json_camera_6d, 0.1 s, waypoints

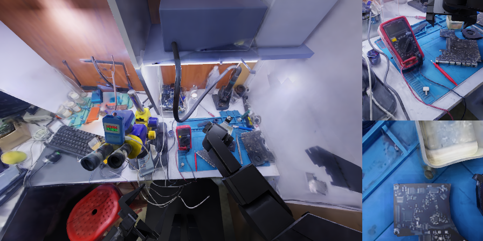R 201 85 643, 27 21 94, 75 57 -34, 99. L -89 251 377, 53 -52 68, 83 48 -28, 100. Base. Camera 654, 0 -51 -86
{"right": {"position": [0.201, 0.085, 0.643], "rotation": [0.608, -0.794, -0.001, 0.746, 0.572, -0.341], "gripper": 0.099}, "left": {"position": [-0.089, 0.251, 0.377], "rotation": [0.175, -0.713, -0.680, 0.832, 0.476, -0.285], "gripper": 0.100}, "base": [0.000, 0.000, 0.000]}

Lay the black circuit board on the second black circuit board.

{"right": {"position": [0.201, 0.085, 0.643], "rotation": [0.610, -0.793, -0.002, 0.743, 0.573, -0.346], "gripper": 0.098}, "left": {"position": [-0.089, 0.250, 0.377], "rotation": [0.174, -0.709, -0.683, 0.832, 0.477, -0.284], "gripper": 0.099}, "base": [0.000, 0.000, 0.001]}
